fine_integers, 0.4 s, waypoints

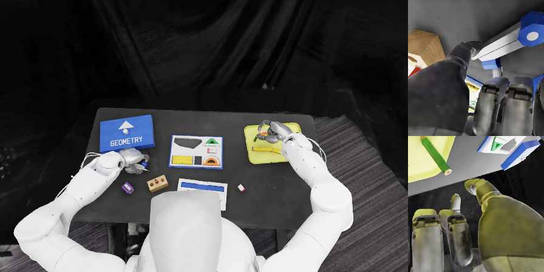R 593 -299 105, 19 65 -74, -96 29 1, 21, tips -43 -82 197, -41 -108 196, -22 -77 99, -3 -78 93, 16 -85 82. L 456 267 22, -5 -13 -99, 95 -31 -1, 36, tips -50 71 198, -51 117 198, -28 75 100, -8 77 94, 9 86 86. Camera 78 -28 1154, 43 -1 -90, -1 -100 0
59337,-29863,10481,-14778,19987,5814,2066,-4311,-8169,19665,-4130,-10751,19581,-2231,-7712,9866,-268,-7807,9299,1593,-8499,8247,45627,26664,2230,24719,18041,-1770,3563,-4957,7099,19803,-5129,11682,19786,-2758,7488,9992,-788,7692,9401,940,8591,8619

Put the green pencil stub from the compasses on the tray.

59359,-29853,10507,-14768,19995,5818,2339,-4300,-8190,19656,-4120,-10722,19569,-2234,-7718,9860,-269,-7809,9297,1592,-8500,8246,45561,26711,1626,24721,18045,-1767,2994,-4960,7094,19804,-5125,11671,19783,-2758,7488,9991,-778,7676,9419,935,8599,8612
